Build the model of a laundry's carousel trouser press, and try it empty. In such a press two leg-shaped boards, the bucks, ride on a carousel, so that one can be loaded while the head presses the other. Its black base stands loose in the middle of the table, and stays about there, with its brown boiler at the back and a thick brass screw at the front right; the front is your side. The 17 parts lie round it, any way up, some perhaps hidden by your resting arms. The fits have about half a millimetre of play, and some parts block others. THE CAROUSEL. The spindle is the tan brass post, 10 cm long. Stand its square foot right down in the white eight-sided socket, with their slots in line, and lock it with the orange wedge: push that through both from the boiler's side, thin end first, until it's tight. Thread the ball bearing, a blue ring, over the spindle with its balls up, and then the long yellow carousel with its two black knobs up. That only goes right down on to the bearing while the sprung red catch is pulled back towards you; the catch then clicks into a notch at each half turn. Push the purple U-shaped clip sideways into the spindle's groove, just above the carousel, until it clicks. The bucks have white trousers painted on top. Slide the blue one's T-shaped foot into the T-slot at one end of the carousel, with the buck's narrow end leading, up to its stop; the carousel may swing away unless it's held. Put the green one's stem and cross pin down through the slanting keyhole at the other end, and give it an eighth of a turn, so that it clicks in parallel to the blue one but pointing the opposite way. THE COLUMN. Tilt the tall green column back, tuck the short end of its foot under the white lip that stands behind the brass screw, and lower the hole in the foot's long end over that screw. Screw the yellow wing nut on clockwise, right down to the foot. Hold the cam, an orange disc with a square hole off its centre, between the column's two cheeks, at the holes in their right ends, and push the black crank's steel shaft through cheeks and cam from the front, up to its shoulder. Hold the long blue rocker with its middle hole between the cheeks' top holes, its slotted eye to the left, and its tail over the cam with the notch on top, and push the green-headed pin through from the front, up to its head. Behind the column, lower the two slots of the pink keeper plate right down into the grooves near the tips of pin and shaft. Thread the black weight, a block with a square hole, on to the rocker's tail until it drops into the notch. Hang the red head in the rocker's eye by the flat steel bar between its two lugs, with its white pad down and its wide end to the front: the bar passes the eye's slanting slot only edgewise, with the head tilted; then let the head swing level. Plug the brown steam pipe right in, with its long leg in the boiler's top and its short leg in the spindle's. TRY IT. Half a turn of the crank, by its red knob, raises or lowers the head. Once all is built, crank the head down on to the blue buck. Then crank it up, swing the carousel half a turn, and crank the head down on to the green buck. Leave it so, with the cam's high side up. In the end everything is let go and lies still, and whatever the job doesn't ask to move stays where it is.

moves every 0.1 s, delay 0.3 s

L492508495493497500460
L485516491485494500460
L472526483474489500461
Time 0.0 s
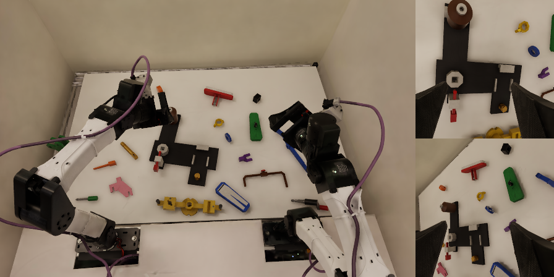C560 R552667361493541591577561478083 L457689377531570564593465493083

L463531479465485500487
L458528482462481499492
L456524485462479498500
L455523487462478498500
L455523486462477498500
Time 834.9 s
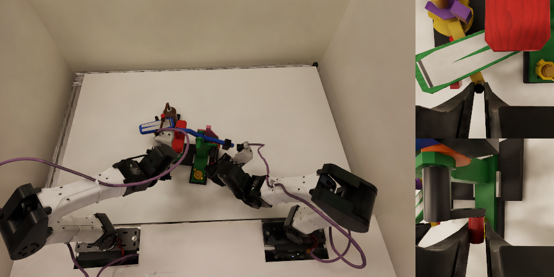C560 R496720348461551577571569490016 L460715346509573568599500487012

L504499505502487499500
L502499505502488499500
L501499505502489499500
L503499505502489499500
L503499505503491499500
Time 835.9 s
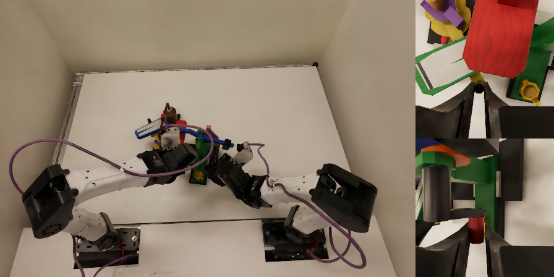C560 R496720348461551577571569490016 L466715348495573568600500508012

L498499502503496499500
L498499502503496499500
L498499503503496499500
L498499502502496500500
L498499503502497500500
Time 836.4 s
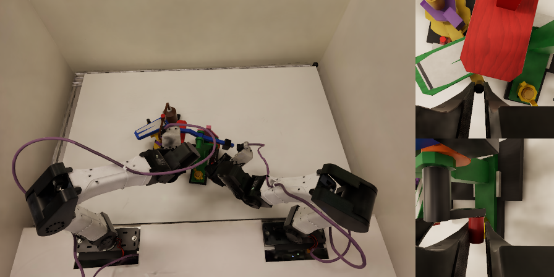C560 R496720348461551577571569490016 L466715349494573568599499510012

L498499503
L499498503
L499498502
L499499502
L499499502
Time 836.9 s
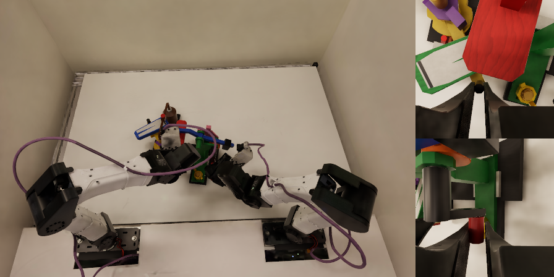C560 R496720348461551577571569490016 L466715348493572569599498512012

L500499502
L500499501
L500499501
L500498501
hold
L500499501
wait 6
L500499501501500500516
L500500500501500500516
L501497496500501500513
L503495492
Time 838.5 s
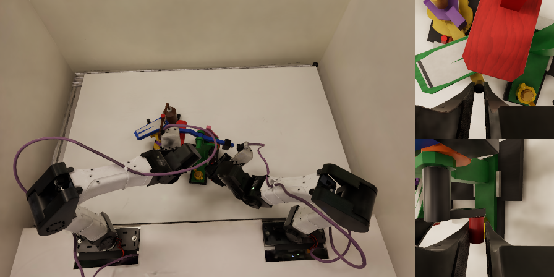C560 R496720348461551577571569490016 L466715349492572569599499513014

L503489485
L503482479
L503478478
L501478480499499497500
L497484484
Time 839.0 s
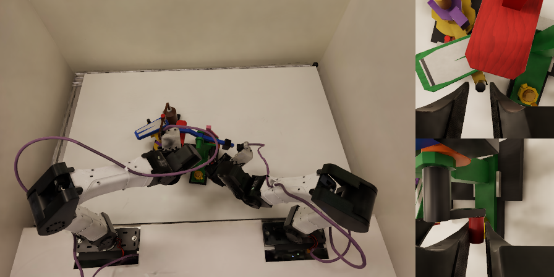C560 R496720348461551577571569490016 L466714347491571570599501512027

L496490486
L496494490
L497494492
L498494495
L499494495
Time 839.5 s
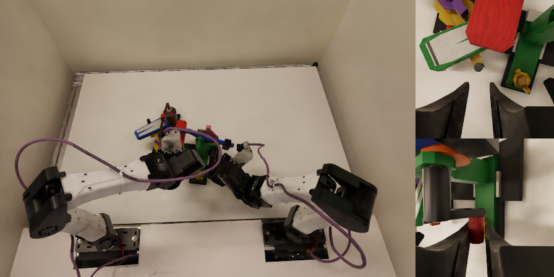C560 R496720348461551577571569490016 L467709342491571570599500513027

L500494496
L500494496
L501495496
L501498496
L501501497
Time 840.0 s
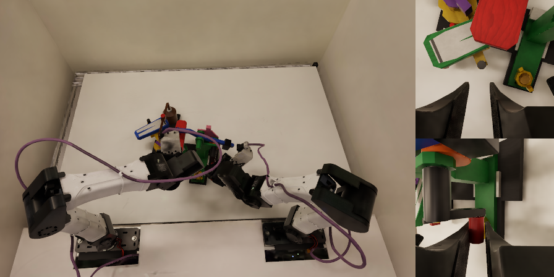C560 R496720348461551577571569490016 L466708342491571570599500514027

L501503498
L501502499
L501502499
L501502499
L501502499
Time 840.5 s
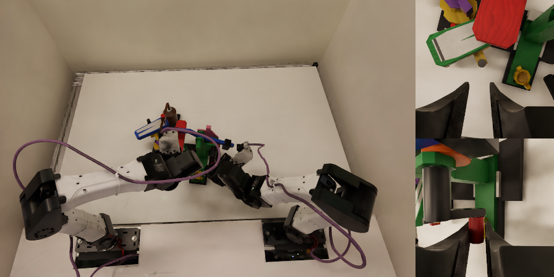C560 R496720348461551577571569490016 L466707341492571570599498514027

hold
hold
hold
R500501500 L495495501497500502500
L490489501493501504500
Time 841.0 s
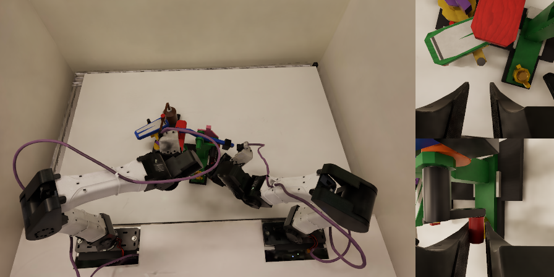C560 R496720348461551577571569490016 L467707341492571570599498513027

L484477504487501505500
L476470507482500505500
L472464519480497503500
L471463527479494500500
L471470539479491498500
L471477547479490496500
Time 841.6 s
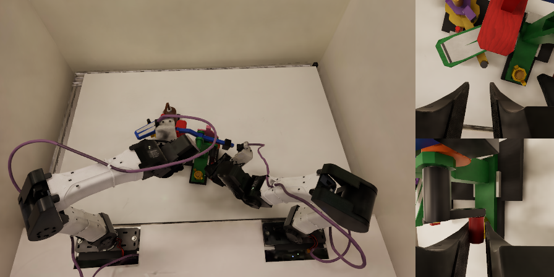C560 R496720348461551577571569490016 L464696345492579561599497517027

L470492554480488495500
L471503558481488494500
L471521558483488494500
L473531558484489494500
L476540550487491495500
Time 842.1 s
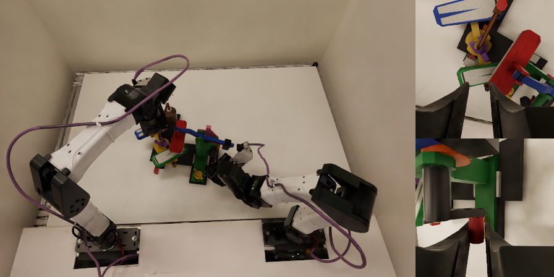C560 R496720348461551577571569490016 L452684370488589543592493539027

L480543545490493496500
L484541528492496497500
L488537519494498498500
L492527510497500499500
L493522505497501499500
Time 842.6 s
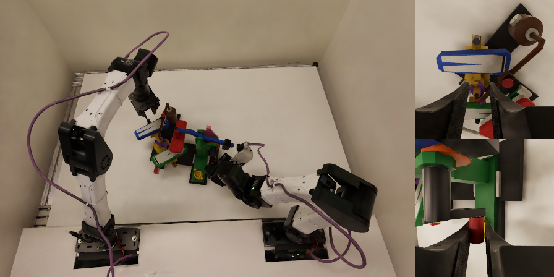C560 R496720348461551577571569490016 L442699390487596526584497555027

L495517502
L495515500497501500500
L494513500
L495512500
L495512499
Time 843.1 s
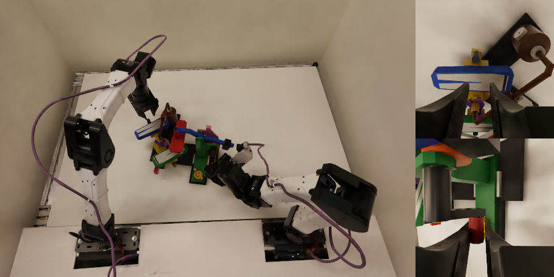C560 R496720348461551577571570490016 L441704392488596524583497555027

L494512499
L495511499
L497507500
L499503500
hold
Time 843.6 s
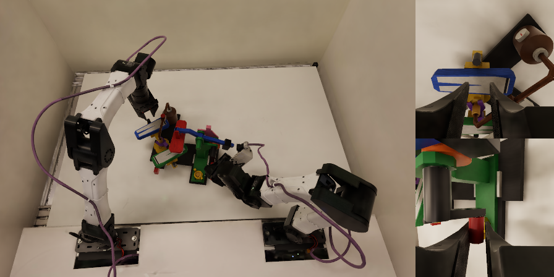C560 R496720348461551577571570490016 L440706392487597522583498555027

hold
L500498500
L500498500
L500498500
L500498500
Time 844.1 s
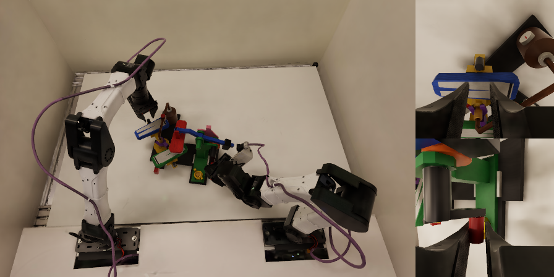C560 R496720348461551577571570490016 L440707392488597521584499555027

L500498500
L500498500
L500498500
L500498500
L500498500
L500498500
L500498500
hold
L500498500
hold
L499502501
L499506502
L498512503
L497517504
L496520505
L496516505
L498515506
L498516505
L498517504
L498517503
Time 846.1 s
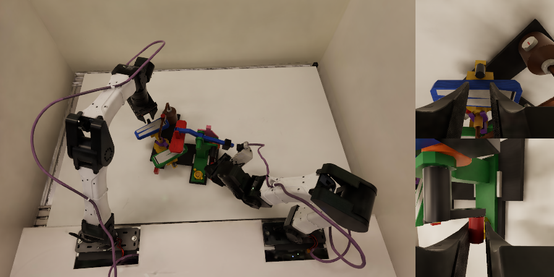C560 R496720348461551577571570490016 L439711393488597522583498555027

L498518503
L499518502
L499517502
L499515501
L499513501
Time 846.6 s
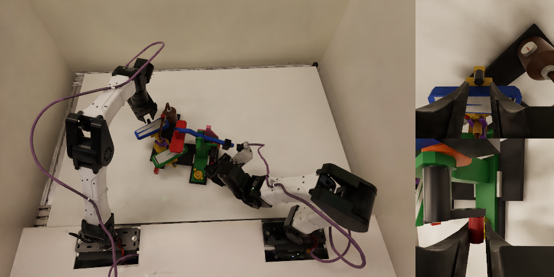C560 R496720348461551577571570490016 L438712394488596523583497555027

L499513500
L499513500
L499512499
L499507499
L500502500
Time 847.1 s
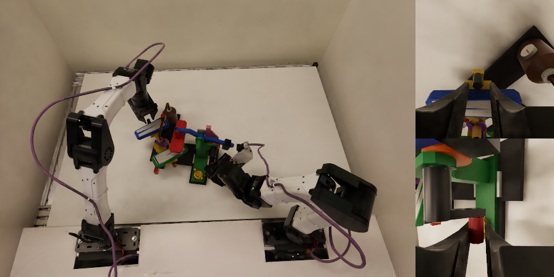C560 R496720348461551577571570490016 L438714395488597523584498555027

hold
L500498501
hold
hold
hold
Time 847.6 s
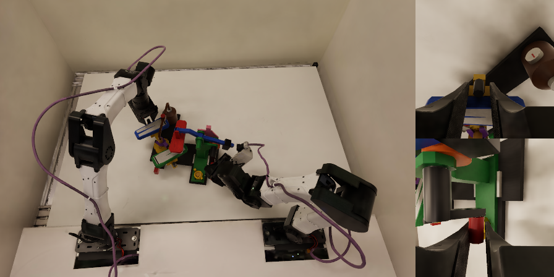C560 R496720348461551577571570490016 L438717395488597521584499555027

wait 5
L500499500500500500495
L500498500500500500495
L500498500501500500493
L500498500500500500493
L500499500500500500493
L500499500500500500493
L500499500500500500493
L500499500500500500494
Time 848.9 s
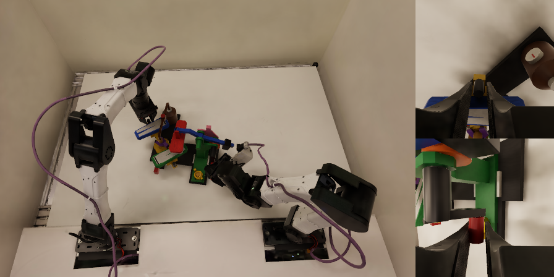C560 R496720348461551577571570490016 L438717395488597521584499555017

L500499500500500500495
L500499500500500500495
L500499500501500500495
L500499500500500500506
hold
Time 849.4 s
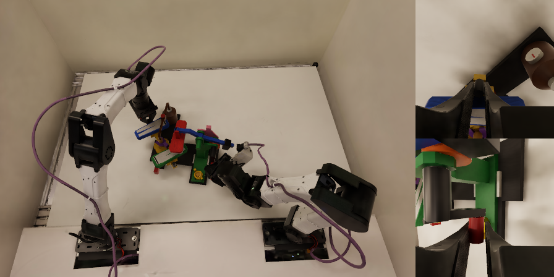C560 R496720348461551577571570490016 L438717395488597521584499555013

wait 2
L498499498500497500500
L495499497500494500500
L490499493500488500500
L486499489500482500500
L481499484500477500500
L479499481500473501500
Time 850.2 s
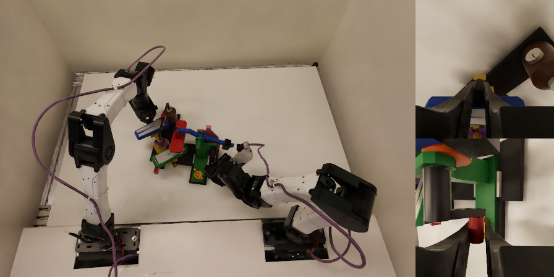C560 R496720348461551577571570490016 L438717394487597521583499556013

L479499479501471501500
L481499478501470501500
L481499475500470501500
L483499475500470501500
L485499474500470501500
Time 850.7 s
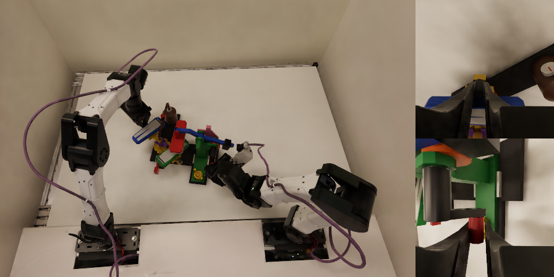C560 R496720348461551577571570490016 L431717389483597516564498577013

L486499474500471501500
L490499478500477501500
L492499480500480501500
L494499481499482501500
L494499481499483501500
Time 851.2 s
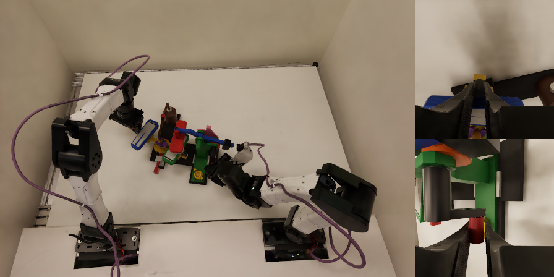C560 R496720348461551577571570490016 L427717383479597511537497593013

L495499483499486501500
L495500483499487501500
L495500482499488501500
L496500483499489501500
L496500484498490501500
